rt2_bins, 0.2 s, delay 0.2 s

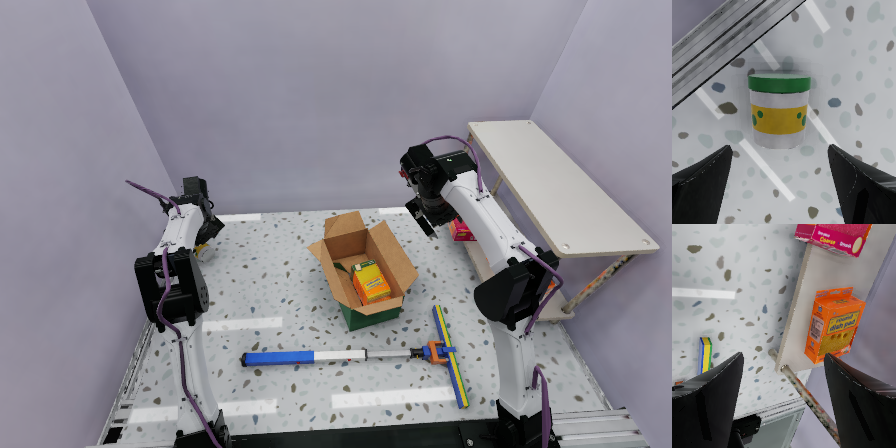R 430 -248 234, 37 -40 -84, 23 -84 50, 66. L 541 448 82, 36 45 -82, 81 -58 3, 81. Camera -89 68 812, 68 -4 -73, -6 -100 0

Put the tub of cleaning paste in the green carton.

0 128 128 128 128 128 128 61 132 133 119 124 130 125 14
